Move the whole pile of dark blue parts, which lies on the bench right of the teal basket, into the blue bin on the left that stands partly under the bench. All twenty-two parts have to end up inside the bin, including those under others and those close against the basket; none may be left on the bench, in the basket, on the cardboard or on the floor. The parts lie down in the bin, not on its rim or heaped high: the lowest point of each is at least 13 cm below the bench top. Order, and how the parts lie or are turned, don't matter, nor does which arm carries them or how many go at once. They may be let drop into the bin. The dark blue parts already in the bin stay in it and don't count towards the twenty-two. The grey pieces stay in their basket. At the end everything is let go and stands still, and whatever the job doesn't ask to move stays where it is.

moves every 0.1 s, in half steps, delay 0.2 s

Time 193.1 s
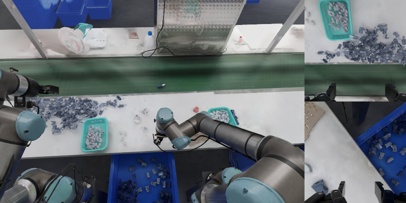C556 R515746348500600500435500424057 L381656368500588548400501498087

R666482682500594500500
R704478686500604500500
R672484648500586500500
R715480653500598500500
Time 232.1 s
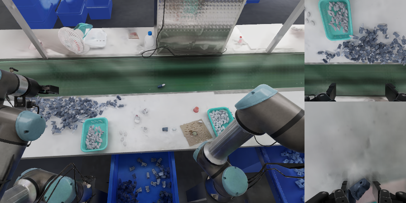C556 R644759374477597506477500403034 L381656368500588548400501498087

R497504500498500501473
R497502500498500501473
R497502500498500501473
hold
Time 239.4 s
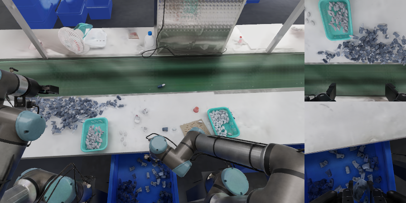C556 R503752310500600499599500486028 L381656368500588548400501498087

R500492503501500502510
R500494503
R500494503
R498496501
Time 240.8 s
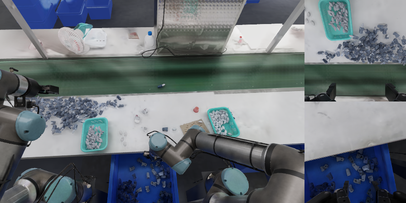C556 R504750315501600499597499476043 L381656368500588548400501498087

R533478673494594487500
R549476694494606484500
R569474712493616482500
R591472726492626481500
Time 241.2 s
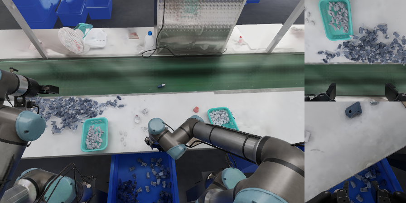C556 R506747334505600496583494445043 L381656368500588548400501498087

R616472734490632479500
R598480682494604484500
R618480683493608482500
R642480684493614480500
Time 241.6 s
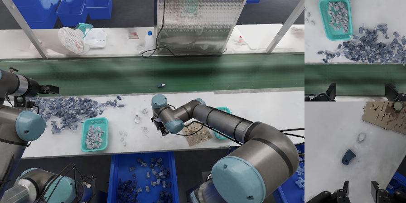C556 R516744360509599489544486411043 L381656368500588548400501498087

R675478698491626476500
R647482656492602481500
R671482657490608479500
R694482650489614478500
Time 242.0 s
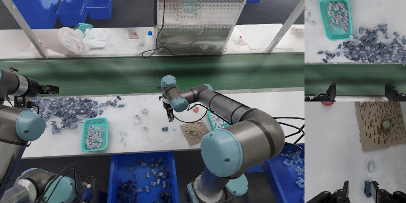C556 R533741382510598482498482402043 L381656368500588548400501498087

R727482651489626475500
R687486617490602479500
R706488608489606478500
R720488597488608476500
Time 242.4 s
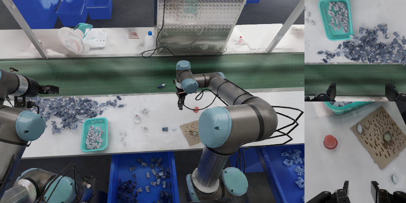C556 R556739400508596474452481414043 L381656368500588548400501498087

R746488591487616475500
R700490567488592479500
R708490555488592479500
R712492541485592479500
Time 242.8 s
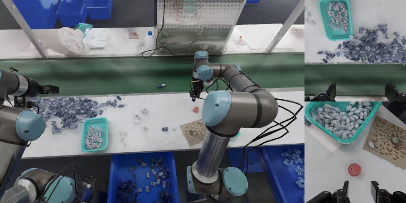C556 R582737412504594467419484444043 L381656368500588548400501498087

R724492531483594477500
R728494519483596477500
R718494507483590477500
R697496498483580480500
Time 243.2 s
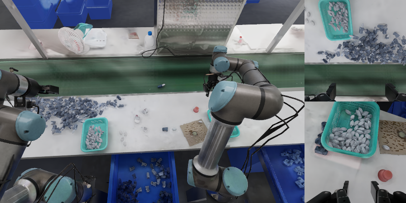C556 R607736417498592461403489479043 L381656368500588548400501498087

R668496492486568483500
R636498490488554486500
R597500491492540491500
R562502492495526494500
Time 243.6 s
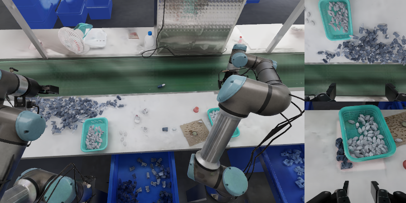C556 R629735416492590457401497512043 L381656368500588548400501498087

R536502496497514497500
R519502497499508498500
R510504499
R504504499
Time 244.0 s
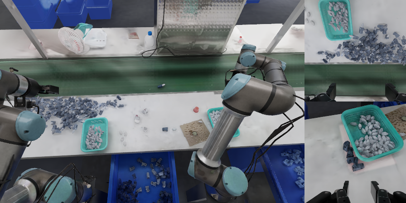C556 R637735416490589456402500522043 L381656368500588548400501498087

R503504500
hold
hold
hold
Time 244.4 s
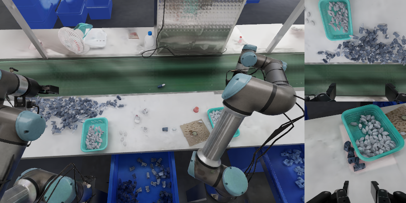C556 R637735415490589456403500523043 L381656368500588548400501498087

hold
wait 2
R494504492500496500512
R487510485500492500512
R482518479500488500512
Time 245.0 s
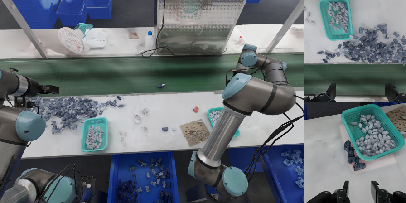C556 R637735416489589456403500523043 L381656368500588548400501498087

R478520474500486500512
R477524472500484500500
R478526471500484500500
R481530471500484500500
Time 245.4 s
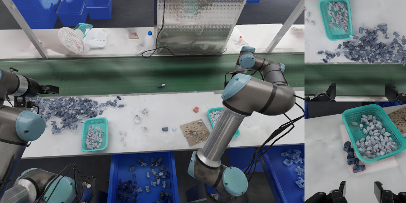C556 R635738413491589455402500519055 L381656368500588548400501498087

R485532473500484500500
R488534473500488500500
R492536475500490500500
R493536477500494500500
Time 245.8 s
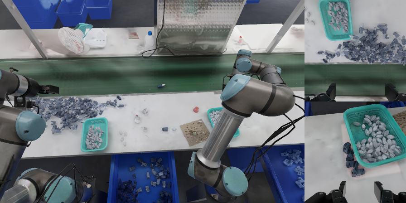C556 R633742410494589455401499513055 L381656368500588548400501498087

R495538478
R495538478
R498538479
R498540479
